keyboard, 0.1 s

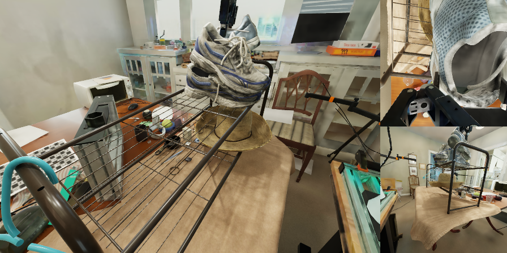R 131 18 680, -9 100 -2, -44 -6 -90, 69. Camera 532, -1 52 85, 100 2 0

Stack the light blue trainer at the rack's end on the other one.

> a1 f2 s1 x40
